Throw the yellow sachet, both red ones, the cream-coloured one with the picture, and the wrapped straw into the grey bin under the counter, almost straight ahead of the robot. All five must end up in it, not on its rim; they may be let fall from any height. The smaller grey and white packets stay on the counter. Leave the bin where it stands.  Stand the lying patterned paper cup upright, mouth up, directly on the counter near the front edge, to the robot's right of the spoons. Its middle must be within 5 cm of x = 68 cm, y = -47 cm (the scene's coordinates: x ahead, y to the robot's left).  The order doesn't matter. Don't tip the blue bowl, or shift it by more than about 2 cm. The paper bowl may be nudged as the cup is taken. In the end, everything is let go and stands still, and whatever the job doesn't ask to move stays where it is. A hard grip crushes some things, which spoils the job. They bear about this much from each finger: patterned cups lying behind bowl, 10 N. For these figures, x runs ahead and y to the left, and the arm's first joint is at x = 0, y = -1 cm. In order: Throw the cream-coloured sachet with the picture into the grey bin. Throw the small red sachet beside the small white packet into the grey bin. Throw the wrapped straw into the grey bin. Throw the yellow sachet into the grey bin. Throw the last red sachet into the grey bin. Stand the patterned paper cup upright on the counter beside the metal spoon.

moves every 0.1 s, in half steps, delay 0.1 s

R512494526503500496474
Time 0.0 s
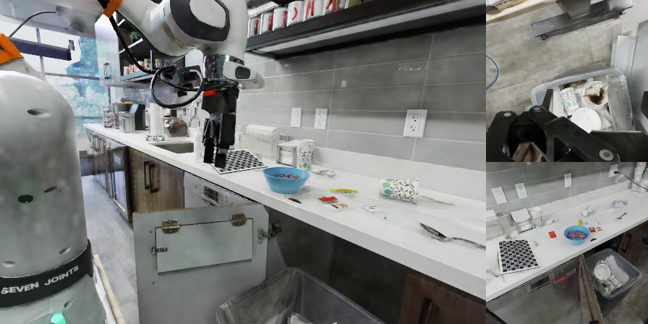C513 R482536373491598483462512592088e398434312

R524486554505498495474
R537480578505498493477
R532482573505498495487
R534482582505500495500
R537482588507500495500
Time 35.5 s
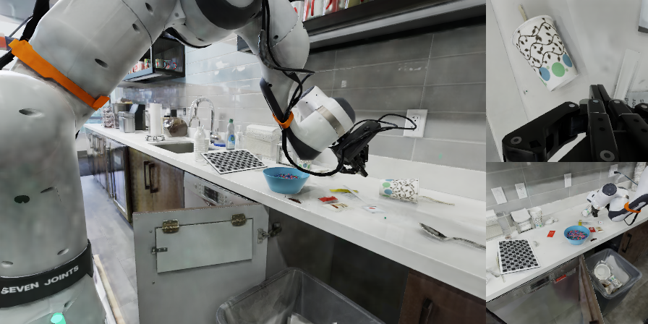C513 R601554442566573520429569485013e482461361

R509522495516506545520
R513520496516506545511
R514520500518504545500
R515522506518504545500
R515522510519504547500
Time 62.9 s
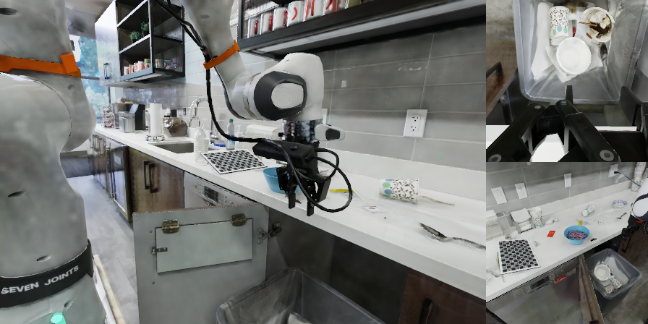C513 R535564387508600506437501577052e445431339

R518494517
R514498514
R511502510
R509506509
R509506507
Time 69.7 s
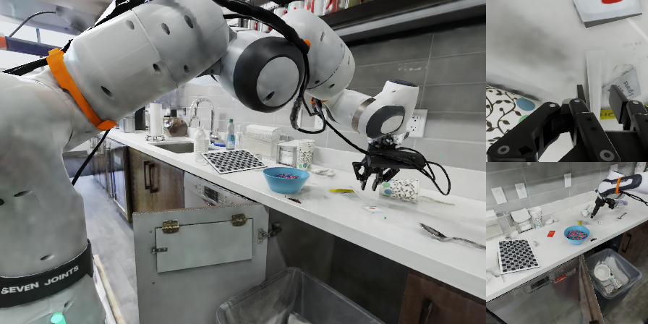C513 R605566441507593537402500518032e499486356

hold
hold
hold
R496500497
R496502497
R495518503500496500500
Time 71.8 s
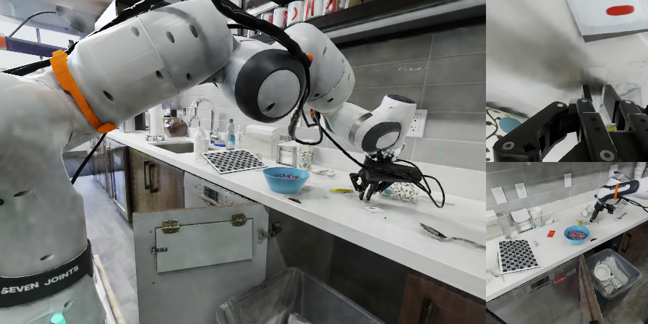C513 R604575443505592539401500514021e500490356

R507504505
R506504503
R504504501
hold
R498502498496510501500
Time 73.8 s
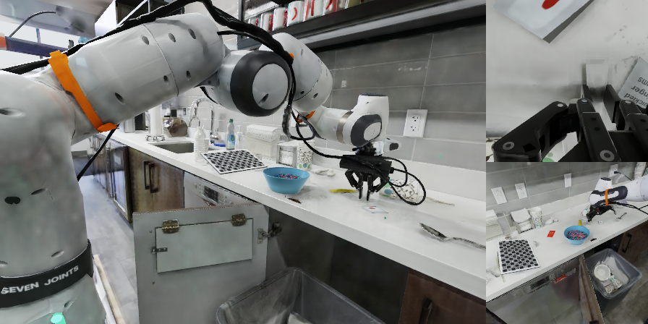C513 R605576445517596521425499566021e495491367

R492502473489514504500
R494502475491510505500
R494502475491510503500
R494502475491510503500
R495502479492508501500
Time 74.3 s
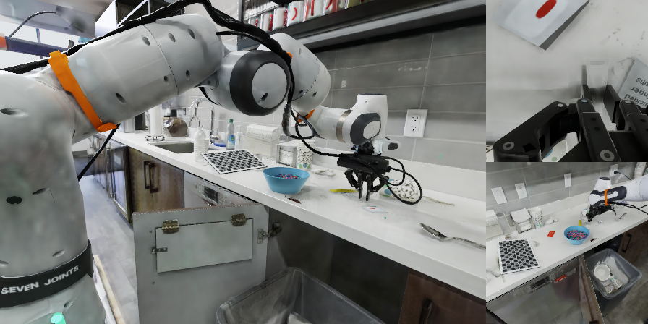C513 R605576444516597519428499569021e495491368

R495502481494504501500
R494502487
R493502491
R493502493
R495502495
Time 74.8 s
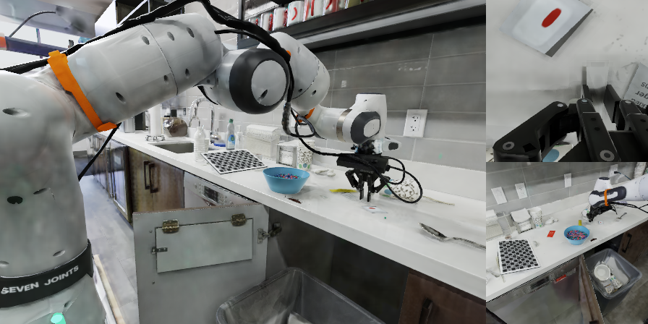C513 R605576443516597516429500570021e494490368

R494502497
R496502499
hold
hold
hold
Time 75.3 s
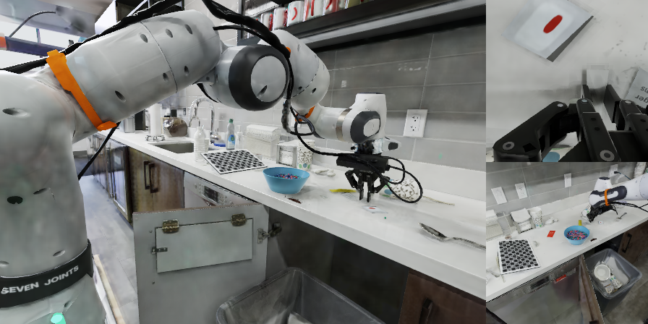C513 R604576442516598515429501570021e494489368

hold
R501502504
R501502504
R501502504
R501502504
R483498493502504500500
R464496483504506499500
R446496472504510499500
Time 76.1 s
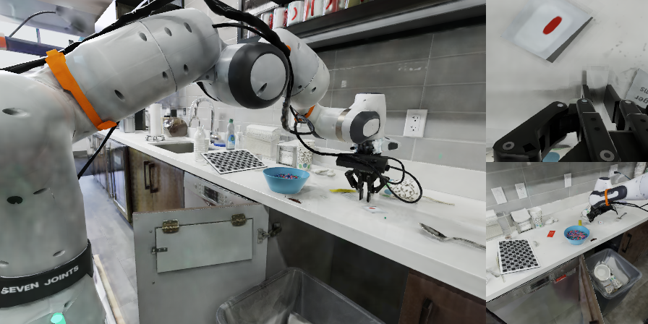C513 R604576442517597516429501571021e494487367

R427496461502512502500
R414496453499512504500
R411496448497512504500
R413496445497510504500
R416496441497510504500
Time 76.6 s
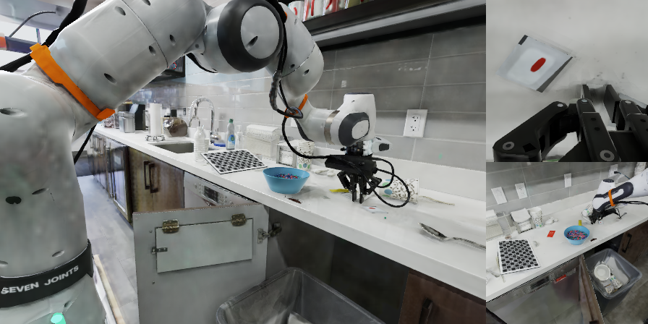C513 R595576437520597517434500575021e490474364

R500500500500500500500
R500500500
R507500505
R509500505
R509496505500500500507
R509492505500500500507
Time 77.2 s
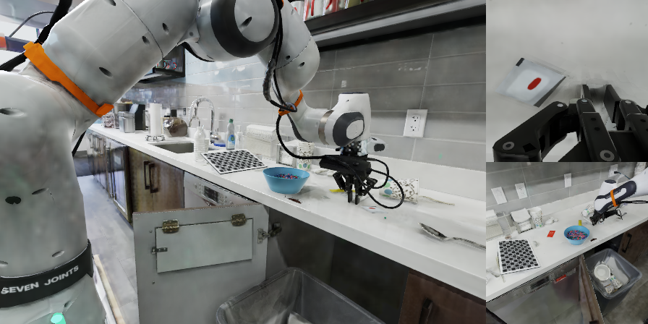C513 R592576436520597517434500576022e488469363

R519490511497506506505
R527488512493510509500
R530488515493512509500
R537490522493508507500
R543492527493504505500
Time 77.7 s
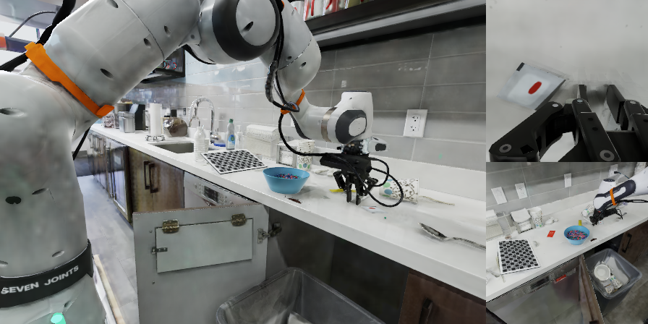C513 R591576435515598514437499578028e488471363

R542492529491502507500
R542492529493502505500
R537498526
R533504523
R528506518
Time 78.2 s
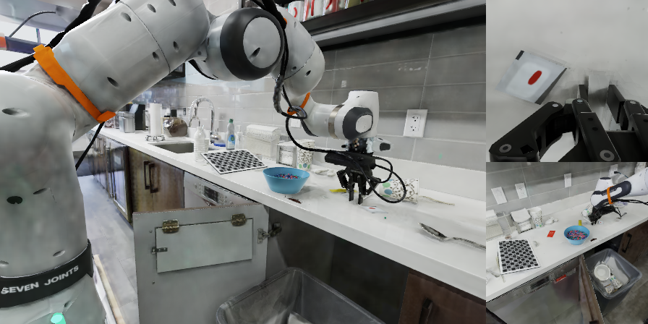C513 R594576437511599511438498578028e491477366

R522506515496502497491
R500500500500500500491
R500500500500500500494
hold
hold
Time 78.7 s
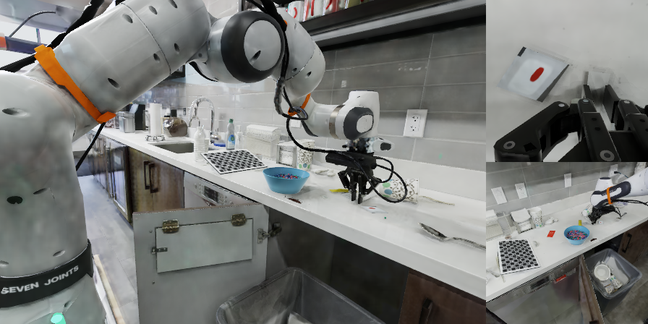C513 R595576437511599510438499579019e491478366

R492496501500498500500
R488492498498496500500
R481490493
R477488489
R470488481
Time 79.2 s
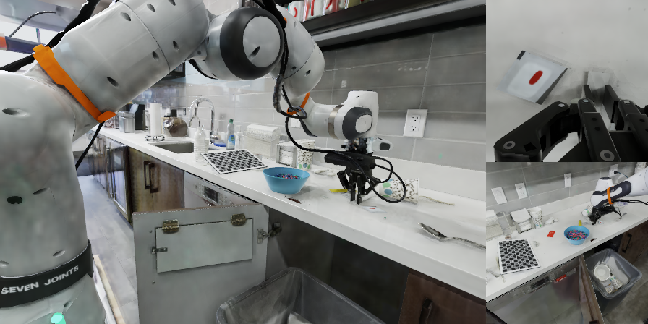C513 R594576436511599510438499578019e490476365

R467488475
R462488468
R459488464
R454488459
R448488456
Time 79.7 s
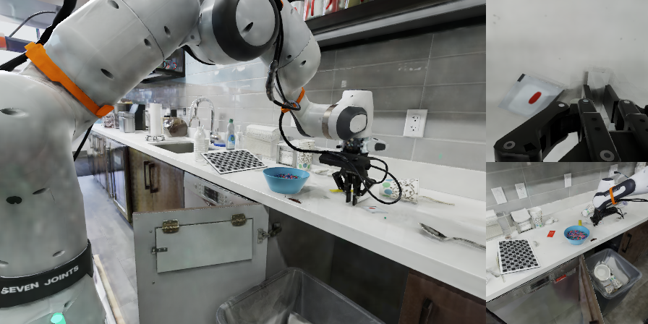C513 R588576433511599510437499578019e487469363

R443488451
R439488448
R433488446
R430488443
R426488440
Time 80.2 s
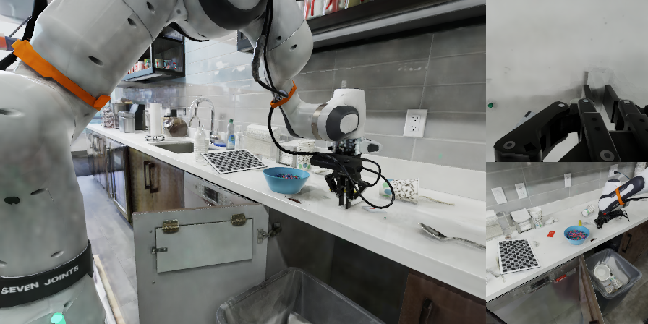C513 R578576424512599509438500578019e481458358

R424488438
R423486436
R419486435
R419486433
R417486433
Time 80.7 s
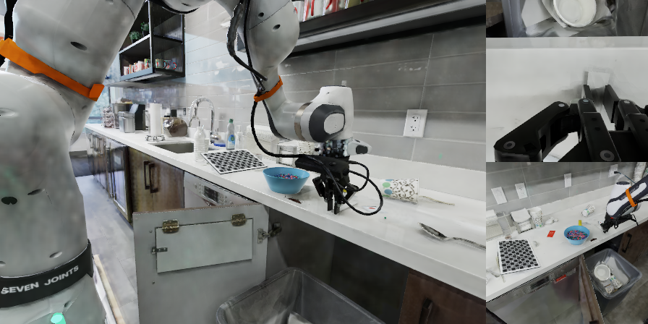C513 R564576412512599509438501578019e474448353

R439486450
R439486450
R440484453
R453480463505496497500
R451474460505496497500
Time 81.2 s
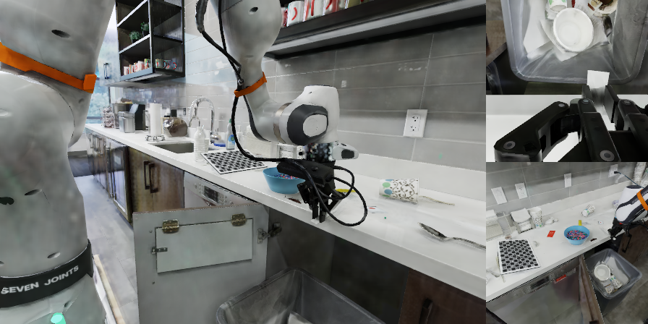C513 R550578401510599508438500578019e465441348

R452468458505496495500
R459466462507496495500
R456464459505496495500
R454462455505498495500
R463464464505498495500
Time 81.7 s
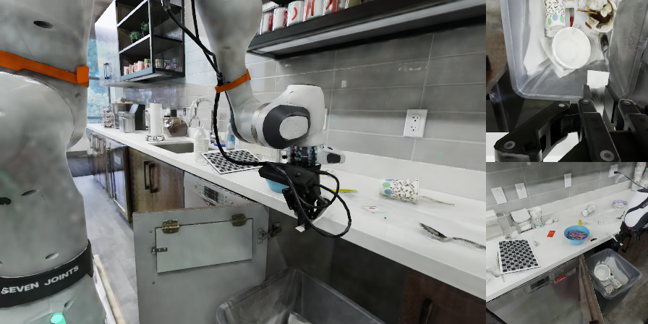C513 R539578393509599508437500578019e458436344

R468456469505498495528
R476450474505496493528
R487448482505496493525
R498426490505496493515
R507404497505496493506
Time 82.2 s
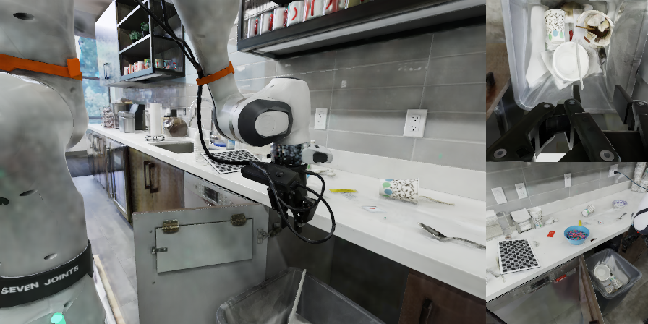C513 R529575384510599508438500578046e448432340

R513412506505496495500
R515428508505496497500
R516450513
R518466513
R520472515
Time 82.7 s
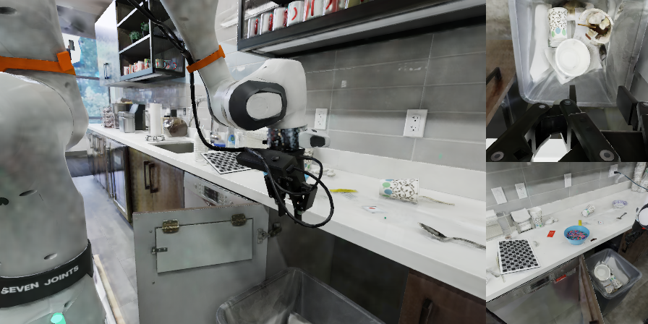C513 R528568383512599509438501578046e440430338

R522474515
R522474515
R518478513
R513488508
R505496505
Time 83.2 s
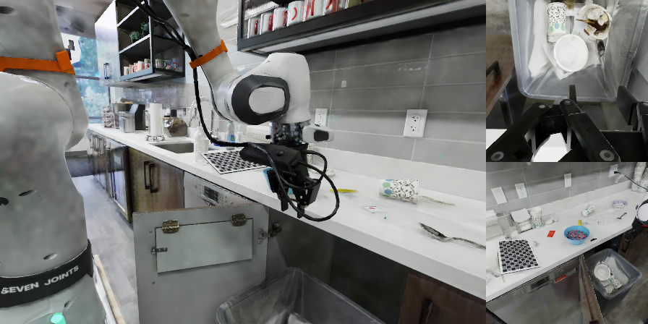C513 R530564385512599510436500577046e439429337

hold
R498504500
R498506500
R500504498
R500504498
R500504498
R498504500
R498504500
R498504500
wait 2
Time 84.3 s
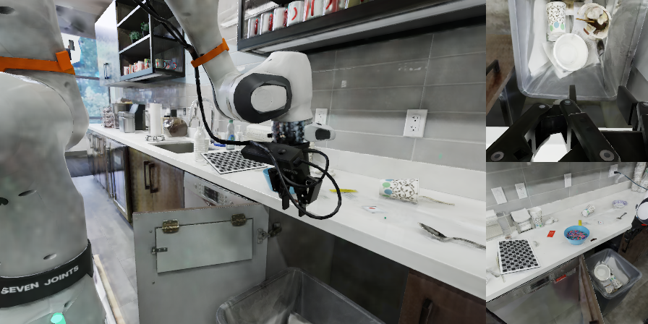C513 R530564385511599510436499577046e439430338

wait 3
R521500525500506498500
R537500550501512496500
R554502571501518494500
R569504583501522492500
R574508588503522492500
R576510590503522492500
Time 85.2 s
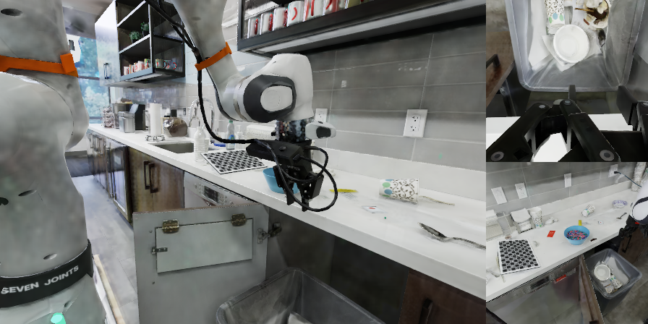C513 R536564394515598510443500582046e445431340

R575510592503522492500
R575510592501522492500
R576508590501522492500
R578508588501524492500
R578508586501524494500
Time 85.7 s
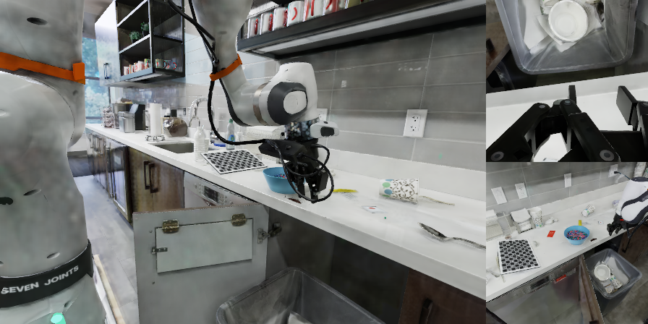C513 R547564409520597510453500588046e456436346

R576508584501524494500
R576510584499524494500
R577510582497524493500
R575510582497522493500
R577508582497522493500
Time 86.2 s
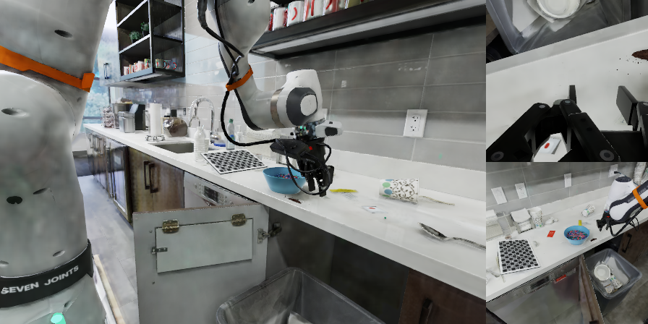C513 R557564423524597510464499593046e464442353

R577508582497524493500
R577508582497524493500
R579508582495524491500
R580508585495524491500
R579510582495524491500
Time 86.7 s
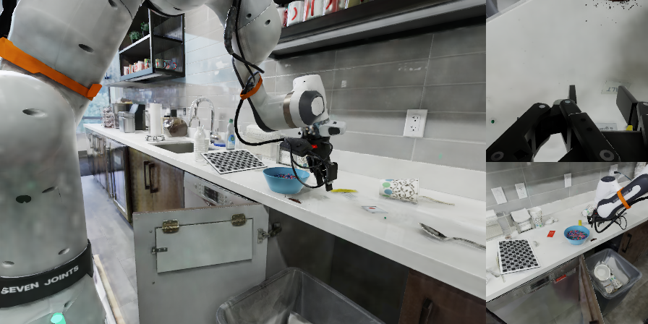C513 R569565438528596508477499597046e471452363

R580510585495524491500
R580510585496524489500
R579508580496522489500
R564508562496518489500
R557506553495516491500
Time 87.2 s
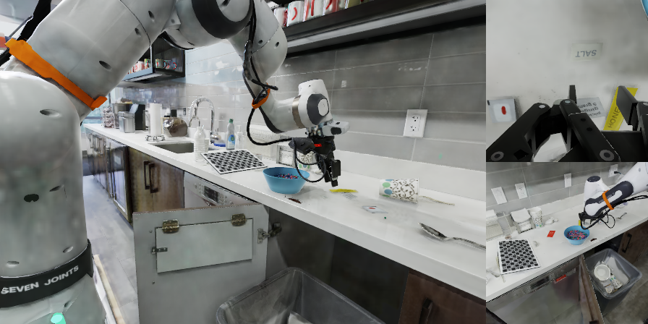C513 R579565452531595505489498599046e477463372

R552504546495514491500
R546502541495514491500
R543502539495512491500
R535502534495512493500
R530502529495510493500
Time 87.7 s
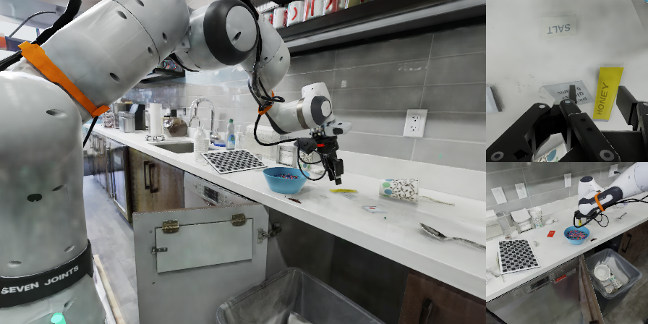C513 R585566459532595503494498600046e480472377

R529502524495510493500
R525502522497510493500
R523502522497508493500
R521502519497508493500
R516502515495508495500
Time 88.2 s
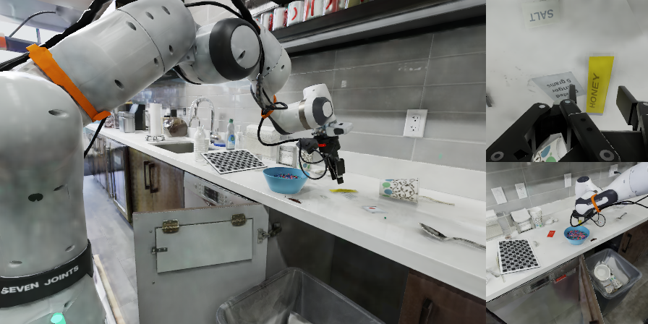C513 R588566462534594503497498600046e481478379

R512502512495506495500
R509500509495506495500
R507500507497506495500
R506500503497506495500
R504500501497506495500
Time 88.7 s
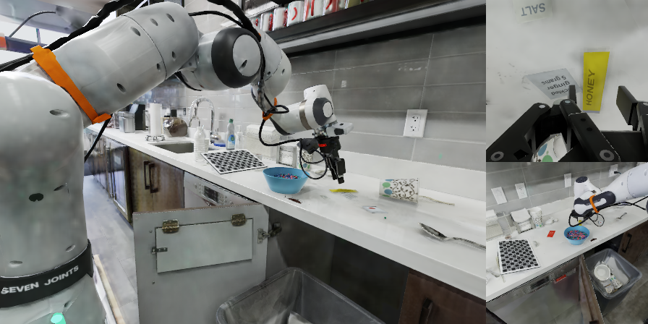C513 R589566463534594502498498600046e482481380

R504500503497504495500
hold
hold
R505500497
R503500494
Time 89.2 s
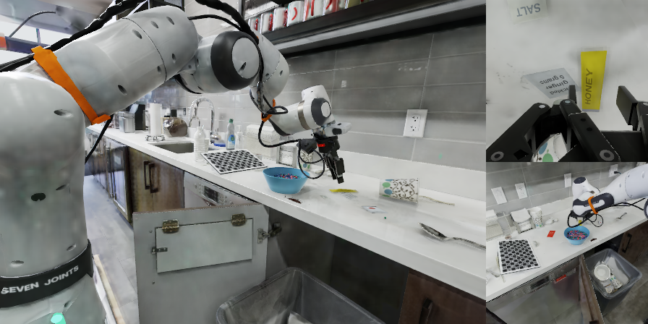C513 R589566464536593500500500600046e481482382

R503500496
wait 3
R502516502500494502500
R505530507499488504500
R509540509499484506500
R510540512501484506500
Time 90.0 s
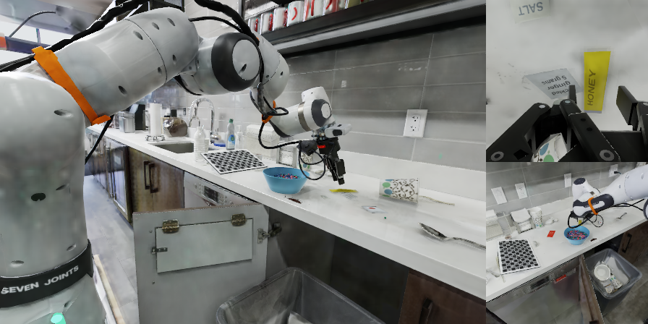C513 R590568463536593500499501600046e481483382

R511534510501486504500
R509526509504490503500
R506520511504492503500
R506518511504492503500
R506516513504492503500
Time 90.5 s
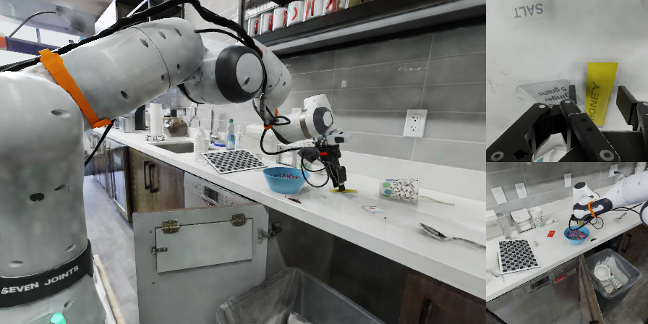C513 R591574463535594500496502600046e483488382

R506516511504492503500
R504516511504492503500
R503512509504492503460
R503508509504494503460
R501508506504494503460
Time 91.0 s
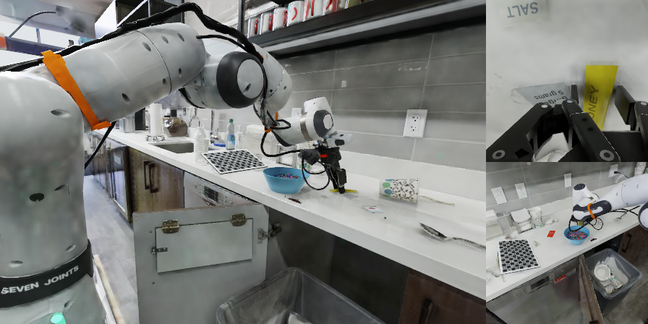C513 R591576464535594500495502600038e484490382

R501510504504494503467
R499510504504494503475
R499510504504494503475
R499510504504494503475
R499510504
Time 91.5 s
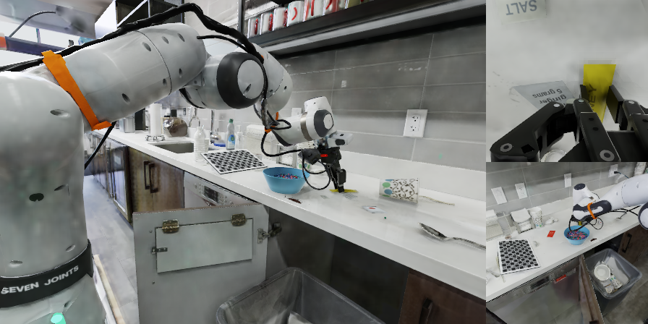C513 R592576464535594501493501600026e484490382

R497510504
R495510503
R495510503
R495510503
R495510503
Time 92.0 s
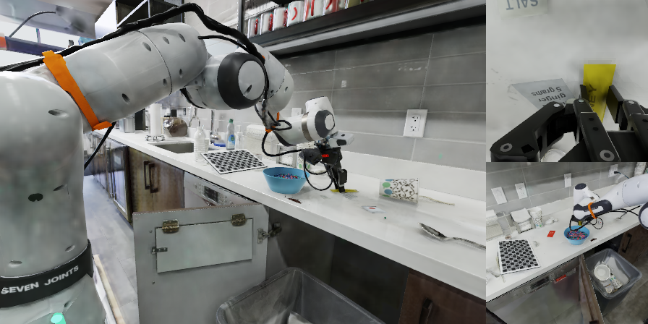C513 R592576464534594502492501600026e484489382

R495510503
R495510503
R495510503
R495510503
R495510503
R495510503
R495510503
R495510503
R495510503
R495510503
R495510503
R485468492
R477428480
R460422454
R446418429
R432430411
R423450395497500504490
R417464389495498505490
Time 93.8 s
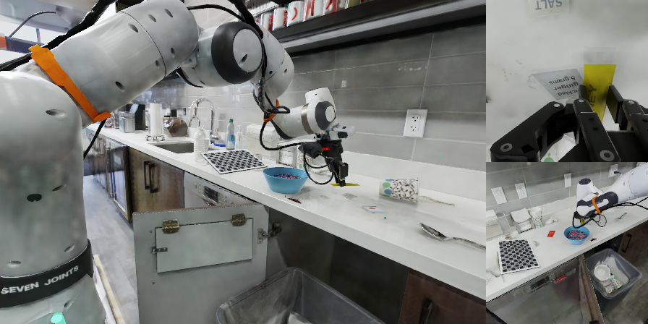C513 R589567458534594504492498600026e481475377

R416472384495496503490
R416474382495494503490
R416474382495492503490
R416474384495492503490
R414472388497492504490
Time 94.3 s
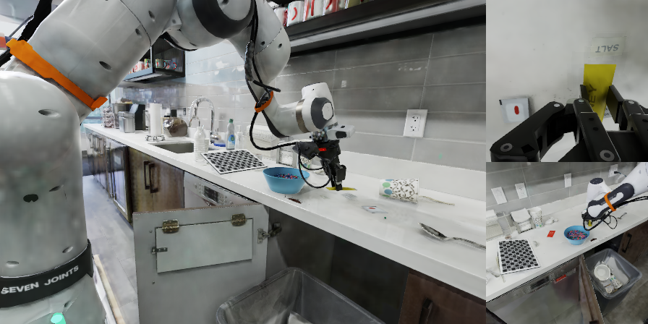C513 R579568441531595504488499599025e476459368

R411472394498490502490
R408474397498490502490
R406474399498490502490
R406474401497490504490
R407474403498490502490
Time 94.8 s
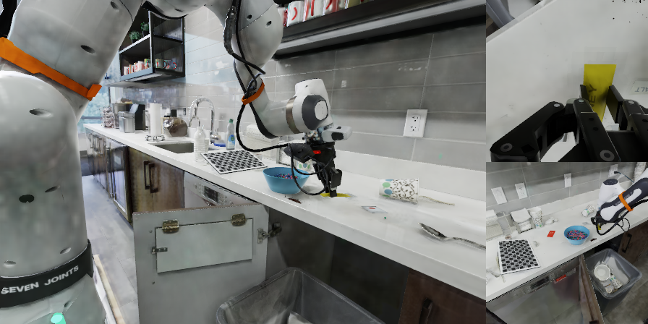C513 R567568426529596505482500598026e469448360

R409474404500492502490
R409476406500492502490
R409476406500492502490
R409476408499492504490
R409476408501492504490
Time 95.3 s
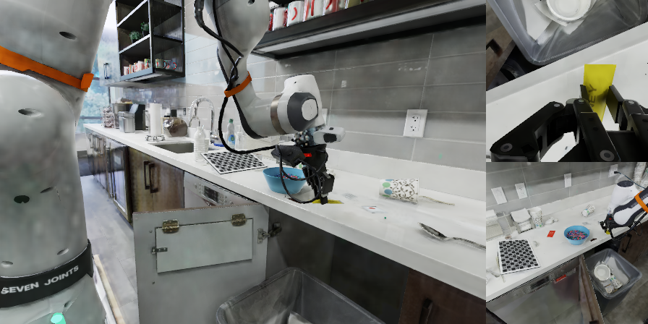C513 R556568412526596505477501597026e461440352

R410476410502492502490
R413476408502492502490
R412478410500492502490
R417478417500494502490
R431476433
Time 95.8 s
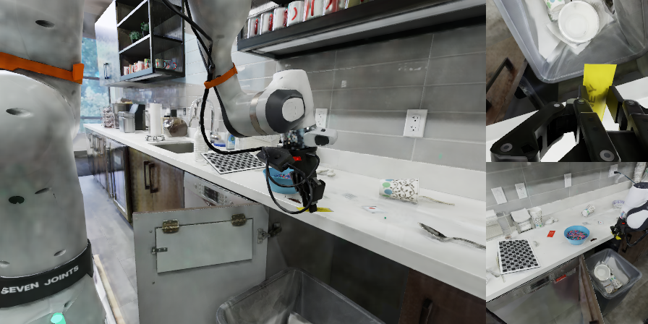C513 R542568397523597506471501596025e452434344

R441462447502498498539
R446450456502498498539
R458432471502500498539
R466420485502500498530
R472434488500502500520
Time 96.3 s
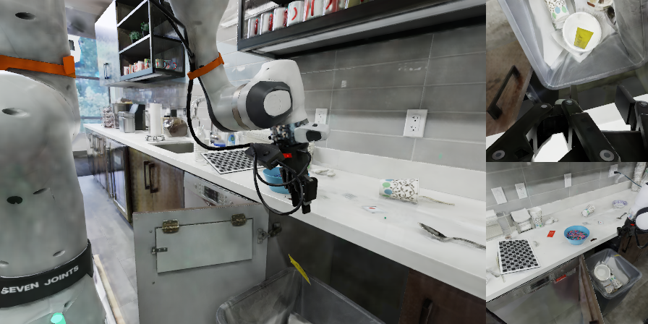C513 R537564391523597507470500595048e444431340

R475452490500502500512
R475472488
R475486488
R477490489
R479488489
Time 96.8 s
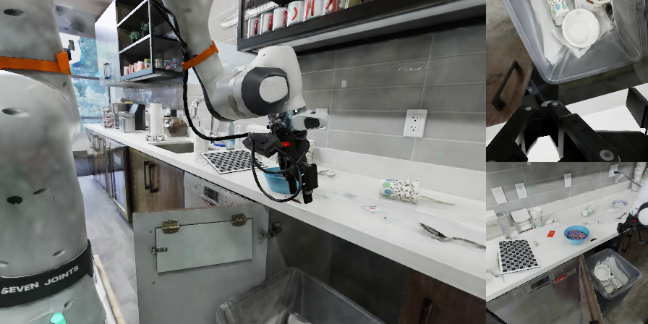C513 R536558391524597508469500595064e438429337

R483486491
R487488494
R490492497
R496496499
R500502502
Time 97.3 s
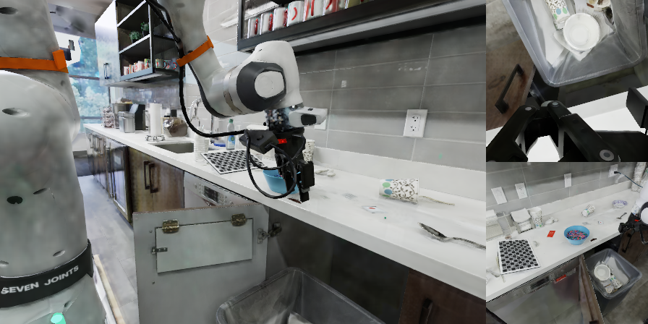C513 R533556390523597507470500595064e435429335

R502504502
R504504503
R504504501
R504504501
R504504501
R504504501
R504504501
R504504503
R504502503
R506500503
R506498503
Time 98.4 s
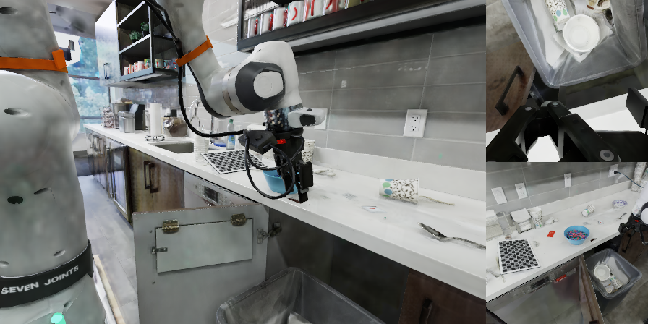C513 R533557390523597507470500595064e435429335

R506498503
R506498503
R504500503
hold
hold
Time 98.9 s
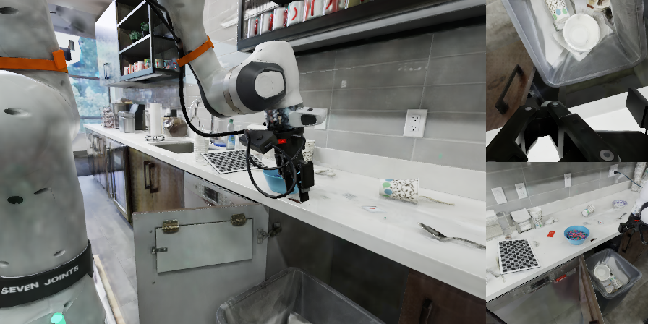C513 R533557390523597507470500595064e436429336

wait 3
R504492529500498498500
R510486558501498494500
R514480585503498492500
R511484574501498492500
R515488577501498492500
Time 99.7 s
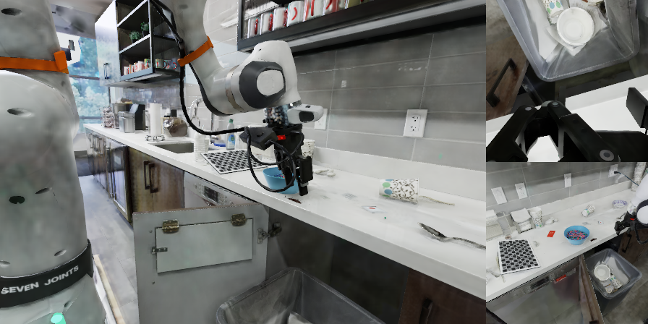C513 R534554399525596509469499595064e437429337

R517488577501498492500
R519486588501500490500
R517490573501500492500
R519492578501500492500
R520492580501498492500
